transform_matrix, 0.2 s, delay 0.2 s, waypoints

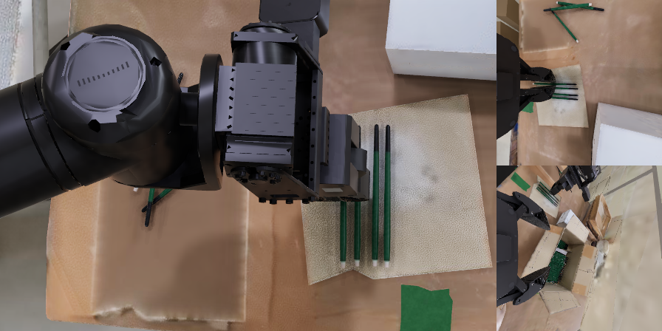R 372 -446 242, 74 30 -60, 38 -93 -1, 92. L 347 -87 22, -13 -4 -99, 1 -100 4, 5. Camera 297 -207 698, 11 30 -95, 3 -95 -30
right matrix: 0.556 0.376 0.741 0.372 0.221 -0.927 0.304 -0.446 0.801 -0.005 -0.599 0.242; gripper: 0.092
left matrix: 0.992 0.010 -0.127 0.347 0.005 -0.999 -0.040 -0.087 -0.127 0.039 -0.991 0.022; gripper: 0.005

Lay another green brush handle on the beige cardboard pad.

left matrix: 0.992 0.004 -0.124 0.349 0.000 -1.000 -0.031 -0.089 -0.124 0.031 -0.992 0.022; gripper: 0.010
